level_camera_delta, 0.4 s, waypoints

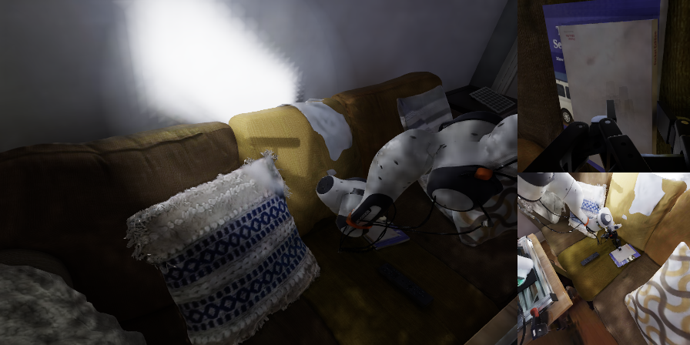R 476 833 882, 64 74 23, -69 68 -25, 41. Camera 999, 4 56 82, 100 -8 0

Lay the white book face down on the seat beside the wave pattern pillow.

R501503502500500500501
